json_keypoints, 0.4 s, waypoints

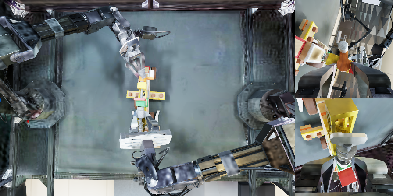R -38 32 175, 68 23 -70, -3 96 28, 25. L 97 32 164, -87 -46 -15, -3 -27 96, 25. Camera -1 1 700, 4 2 -100, 1 -100 -2
{"right": {"points": [-119.9, 4.8, 258.5, -37.5, 10.4, 168.6, -38.7, 53.7, 181.5]}, "left": {"points": [201.7, 87.9, 182.2, 96.5, 26.1, 185.4, 97.7, 38.0, 142.2]}}

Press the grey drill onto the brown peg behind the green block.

{"right": {"points": [-109.1, 2.4, 266.1, -33.6, 15.0, 173.1, -32.9, 34.2, 178.4]}, "left": {"points": [195.1, 81.7, 181.1, 90.0, 23.5, 172.5, 90.6, 28.7, 153.2]}}
